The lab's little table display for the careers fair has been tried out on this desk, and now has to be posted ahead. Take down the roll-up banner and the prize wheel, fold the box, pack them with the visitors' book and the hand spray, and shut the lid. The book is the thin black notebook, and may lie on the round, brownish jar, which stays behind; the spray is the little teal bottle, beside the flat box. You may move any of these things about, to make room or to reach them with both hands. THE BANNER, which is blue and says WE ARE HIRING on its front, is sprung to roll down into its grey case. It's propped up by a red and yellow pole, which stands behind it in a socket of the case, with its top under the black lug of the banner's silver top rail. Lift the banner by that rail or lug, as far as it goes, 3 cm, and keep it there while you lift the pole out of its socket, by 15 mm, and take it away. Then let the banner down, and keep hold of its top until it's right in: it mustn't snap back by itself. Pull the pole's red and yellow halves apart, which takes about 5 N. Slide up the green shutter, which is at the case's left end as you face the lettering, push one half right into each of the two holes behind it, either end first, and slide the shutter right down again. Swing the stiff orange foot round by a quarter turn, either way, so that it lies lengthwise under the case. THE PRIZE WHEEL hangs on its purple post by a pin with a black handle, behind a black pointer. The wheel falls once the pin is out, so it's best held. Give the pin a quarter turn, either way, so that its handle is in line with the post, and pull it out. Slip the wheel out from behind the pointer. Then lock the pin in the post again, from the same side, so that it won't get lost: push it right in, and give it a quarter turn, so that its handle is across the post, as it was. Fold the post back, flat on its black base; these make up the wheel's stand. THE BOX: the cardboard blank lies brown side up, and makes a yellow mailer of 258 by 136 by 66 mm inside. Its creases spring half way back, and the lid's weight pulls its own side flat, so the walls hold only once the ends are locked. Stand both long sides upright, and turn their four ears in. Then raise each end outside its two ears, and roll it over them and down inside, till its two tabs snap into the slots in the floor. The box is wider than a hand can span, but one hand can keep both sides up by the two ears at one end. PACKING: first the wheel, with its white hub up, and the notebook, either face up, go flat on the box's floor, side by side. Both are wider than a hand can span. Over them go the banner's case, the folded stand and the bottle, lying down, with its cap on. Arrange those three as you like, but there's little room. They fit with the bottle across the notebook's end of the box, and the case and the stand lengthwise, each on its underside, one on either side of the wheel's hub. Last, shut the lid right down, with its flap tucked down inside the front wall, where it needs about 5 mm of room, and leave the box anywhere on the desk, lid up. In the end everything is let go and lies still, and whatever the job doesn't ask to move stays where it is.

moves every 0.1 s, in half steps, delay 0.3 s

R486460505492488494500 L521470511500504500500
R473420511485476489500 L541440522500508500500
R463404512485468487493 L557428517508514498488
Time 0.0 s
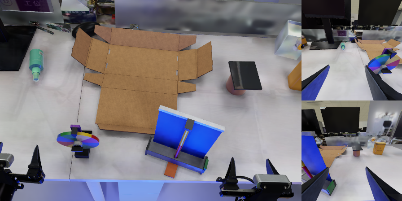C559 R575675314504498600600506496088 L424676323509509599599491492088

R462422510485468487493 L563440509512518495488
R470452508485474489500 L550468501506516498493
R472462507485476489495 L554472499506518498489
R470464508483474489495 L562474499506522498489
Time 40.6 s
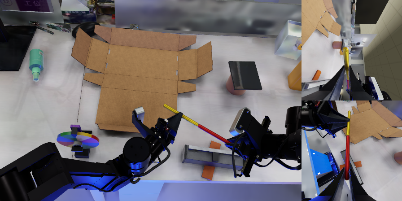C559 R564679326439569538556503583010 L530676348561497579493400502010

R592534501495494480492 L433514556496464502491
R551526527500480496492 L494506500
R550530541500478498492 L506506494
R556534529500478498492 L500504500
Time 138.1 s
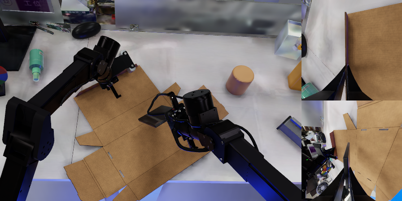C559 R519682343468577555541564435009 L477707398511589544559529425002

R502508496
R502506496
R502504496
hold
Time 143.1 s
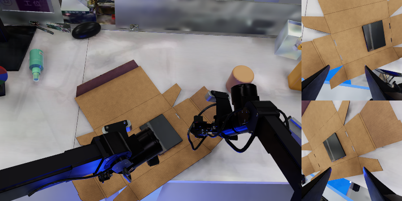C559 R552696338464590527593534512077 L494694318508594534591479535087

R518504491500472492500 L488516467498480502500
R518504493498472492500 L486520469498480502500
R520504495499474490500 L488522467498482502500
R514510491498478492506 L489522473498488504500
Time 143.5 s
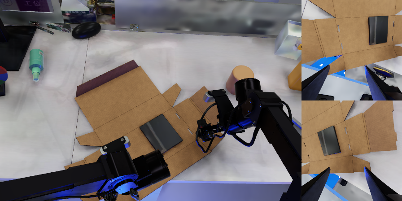C559 R557696339467592521591526533082 L496694307507594534584476549087

R510514491498484496506 L485522481498490504500
R508516492498488498500 L485520485500492504500
R506514492498490498500 L485520487500494504500
R506516494498490498500 L485520489500494506500
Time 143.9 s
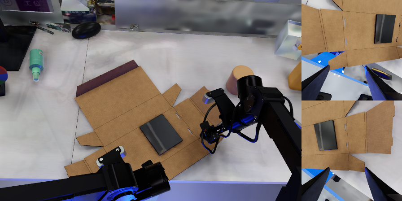C559 R561697340470594517587520545086 L495696302505594534579475556087

R506516494496492498500 L485520489500494506500
R506516494496492498500 L485520489500494506500
R504510492498494500500 L486516493500496506500
R502506492 L488512497
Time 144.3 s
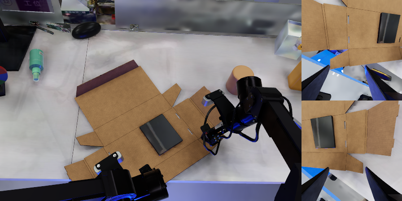C559 R562699340471594516585518550087 L494698299505594534577475559087

R500504492 L488510499
R498500492 L488510499500500506500
R498500494 L488510501500500506500
R498500492 L488510501500500506500
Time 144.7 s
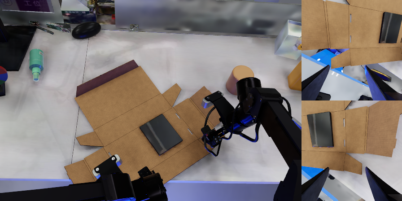C559 R563700340471595515584517552087 L494699298505594534576474560087

R498500492 L490508501
R498500494 L494506500
L496504500
L496504500
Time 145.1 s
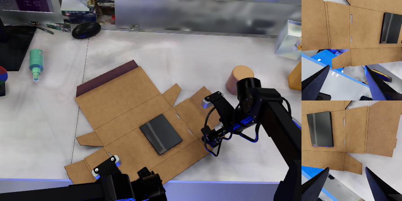C559 R563701340471595515583517553087 L493700298504594534576475560087

hold
hold
hold
hold
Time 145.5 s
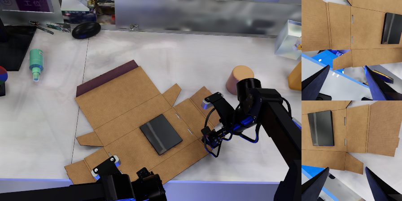C559 R563701339471594514583518553087 L493700298503594534576476560087

R500514498 L500514500
R502528496 L500528500
R502536498 L502538502
R502538502500502500500 L504538504500502500500
R500526504 L506522502
R500514504 L504508502
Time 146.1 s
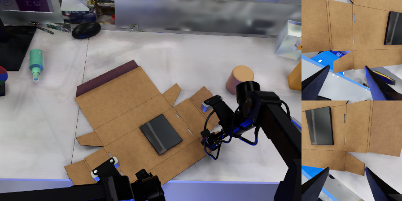C559 R563703338470595514583519552087 L492704298502594534576477561087

R500502504502502500480 L504496502500502498480
R498498504502502498480 L502494504500502500480
R492490506502500496480 L502486508498500502480
R486480505502500496490 L507476514498500502490
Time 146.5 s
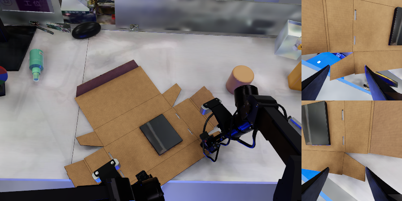C559 R563707338470594514583518552084 L492707298502594534576477560083

R480474503504500494482 L507474516496502504482
R480476499504500492486 L507476516492502506486
R482480499505502490478 L507482512490502509478
R486484499507502488484 L507486510491502511485
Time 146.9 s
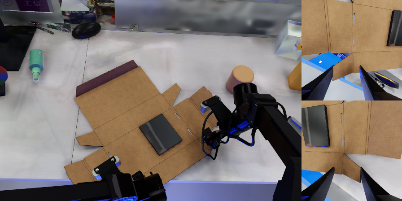C559 R563706339472595516584516552061 L492705299499594533577479561061

R488488499507502486477 L506490508491502513477
R490492499507502486484 L506490506489502513484
R490504501507504488482 L504504506489502511482
R490516503509504487489 L504516506488502509489
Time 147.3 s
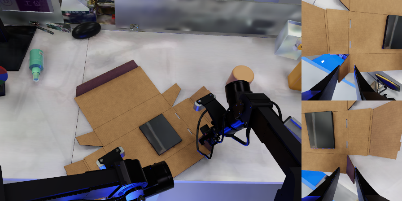C559 R559701339478596520584509554032 L493701303494595530577486562031

R494514504507502490485 L502514502492502506485
R498504506506502494490 L504504498494502504490
R500498506 L504498496
L504498496
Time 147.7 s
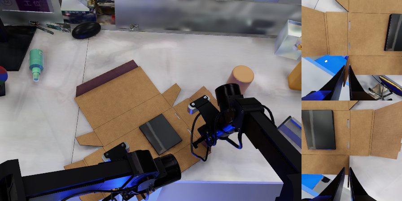C559 R556702338484596523584501554007 L494702305487596525578495562006

R500498500502502498500 L500498498498504498500
R502498498502504498499 L498498498498506498498
R503498490502510498499 L494500502498512498498
R505500484502514498499 L492498506498516498498
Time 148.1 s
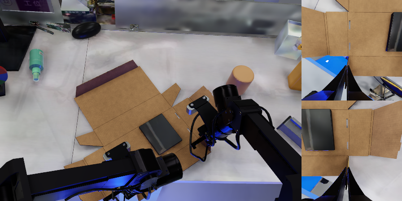C559 R556703339486596524585499553002 L494702305485596524578497562002

R507500478502520498499 L487498511498522500498
R509500474502526500499 L485498515498526500498
R508500466502530500499 L483498519498532498498
R506500464502534498499 L481498523500534498498
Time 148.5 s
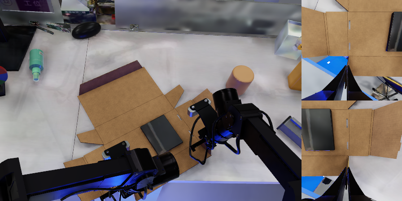C559 R557703336488596525588498547002 L492702306487596525582497557002

R504500460500536498499 L479498527498536498498
R504500460500538498499 L479498529498538498498
R502500458502540498499 L484498533500540498498
R500500458502538498499 L484498535500540498498
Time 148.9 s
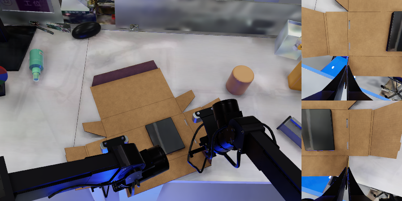C559 R557703329492596527594498533002 L489702310490596526590498543002

R496500460502538498499 L488498535500538498498
R496500466500534498499 L492498532498534498498
R499500478500524498499 L497498520498524498498
R499500484500520498499 L499498518498520498498
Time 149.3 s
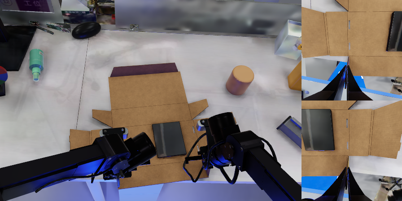C559 R556703319499596528600499508002 L485702318497596528598498519002

R499500486502518496499 L501498516500518498498
R499500486502518496499 L501498516500518496498
R504500492502514496499 L505498512500514496498
R502500492502512496499 L505498512500514496498
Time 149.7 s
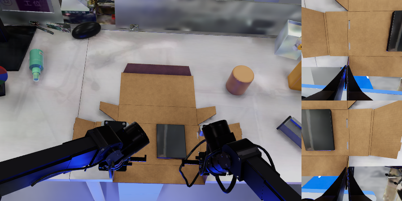C559 R554703314502596527600500493002 L483702323500596527600499504002

R502500492502512496499 L505498512500514498498
R503500490502512496499 L505498512498514498498
R504500494502512494499 L505498510498512496498
R506500496502510494499 L506500508498510496498
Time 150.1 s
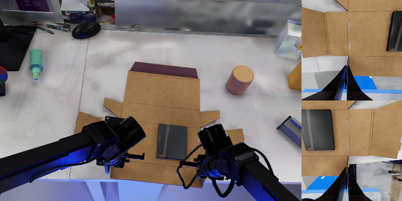C559 R552703311504596527599500486002 L483702326502596527600498497002

R506500500502506494499 L508500502498506496498
R508500502502504494499 L508500500
R508500502502502494499 L506498500
R508500504 L508498500
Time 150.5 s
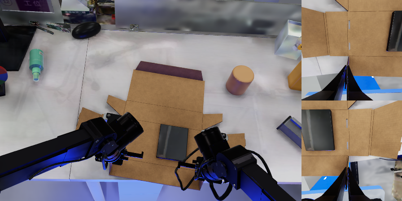C559 R551703309505596527598500480002 L483702328504596527600498491002

R508500504 L508500498
R508500504 L506500498
R506500504 L504500498
R506500504 L504500498
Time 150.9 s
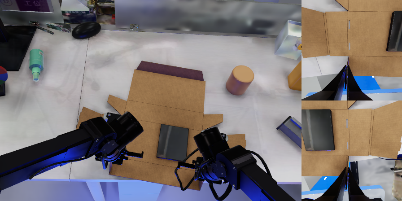C559 R551703309506596527598500480002 L483702328504596527600498491002

R504500504
R504500504
R502500504
hold
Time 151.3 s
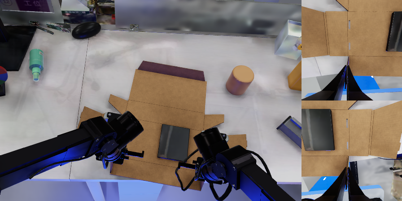C559 R552703309507596527598498480002 L483702328505596527600497491002

hold
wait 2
R510500501500500500521 L490500499500502500520
R518500499500500500521 L482500501500502500521
R515486489498498502530 L478484501502500502529
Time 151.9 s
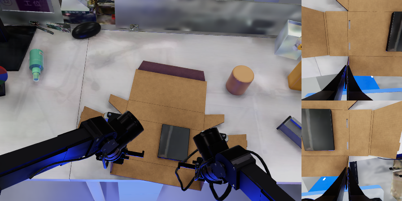C559 R552703309508596527598498480002 L484702328505596527600497491002

R505470478496496506517 L482464503506498500516
R502464506495496510517 L491458528506498498517
R502466538495496512509 L501458560508498494510
R496478538495494514505 L503470562506498494505
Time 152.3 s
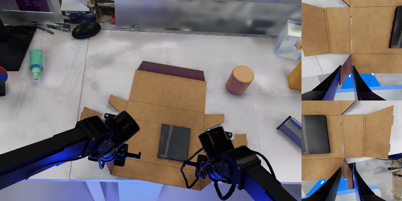C559 R556702311512595529597495477027 L481702327506597524599497489027

R494494540495492516513 L505490562506500494513
R497506550495492516513 L508504568504500492512
R497512564497492518507 L510508582505500490507
R490508545499492516500 L507502564508500494500
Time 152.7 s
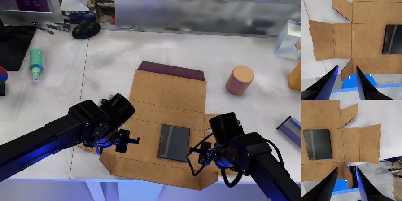C559 R559695318510595530597498476046 L481695335509596525599493491046

R490506545499492518512 L511502563508500494513
R491506555499492518512 L514502571508500492513
R496508570499494520508 L510506586507498490507
R490506547499494518500 L505502564508498492500
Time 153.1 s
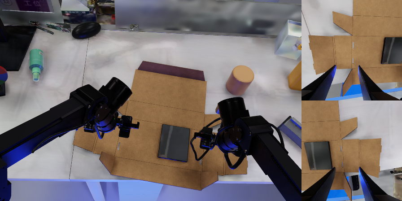C559 R562697329506595530597501477058 L482697346513596525599489490057

R488506545499492518512 L509502562508500492512
R491506553499492518512 L514502569506500492512
R491506561501492520507 L512504577506500492508
R490504545501494518500 L503504562506498494500
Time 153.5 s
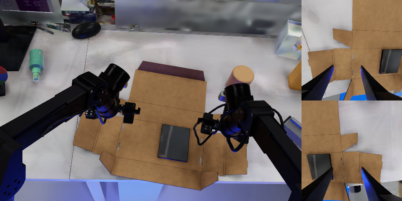C559 R565699341502595531597506477070 L484699358518595526598484491069

R486506535499494516510 L502506546506500496509
R485508529499494516509 L506508540506500496509
R483510521499494514506 L506508538506500496505
R485506517499494514500 L504506534506498496500
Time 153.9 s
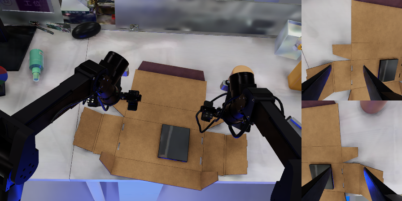C559 R567701351498595532597510477081 L485701369523594527597479491080

R483502515501494514500 L504502530506498496500
R483502511501494514500 L503500528506498498500
R482502509499494514500 L503500526506498498500
R481502511499492514500 L501500526506498498500
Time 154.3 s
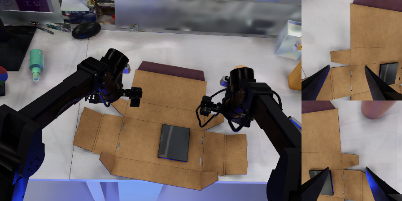C559 R567703356496595531597511477087 L486703373525593526597477490087

R482502509499492514500 L501502524506498498500
R480500503499494512500 L501500520506500500500
R480498499499494512500 L501496516506500500500
R480494497499494512500 L503494514506498500500
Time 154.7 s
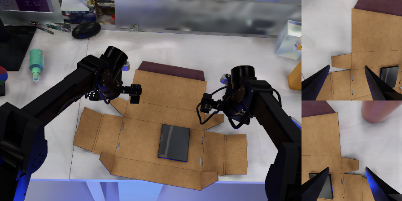C559 R568705359494595532597513478087 L486705376526593527597476491087

R480494497499494512500 L501494512506498500500
R480496495499494512500 L501494510
R480496493499494512500 L501494510
R484496495498496508500 L500496508
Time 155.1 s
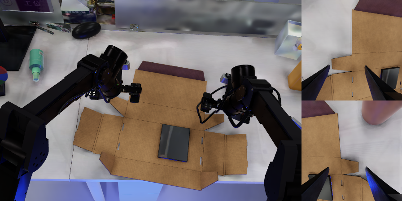C559 R568705360494595532597514478087 L486705377526593527597476490087

R490498495 L500496506
R496498496 L498498504
hold
hold
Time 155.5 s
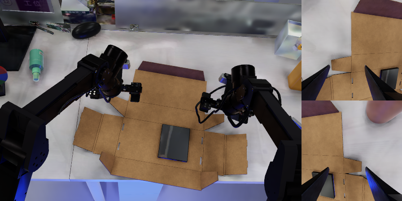C559 R566705360490594531596517480087 L487705378526592529596475490087

hold
hold
R498512502 L498514500
R496528502 L498528500
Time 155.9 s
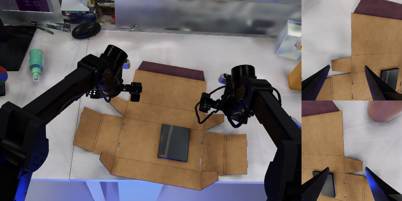C559 R566705359489594531596518480087 L486705378526592529596476490087

R496538504 L498536502500498500500
R496542506500498500500 L498538506
R496528504 L498528504
R498514504 L500516500
R496502504500500500480 L502502500500500500480
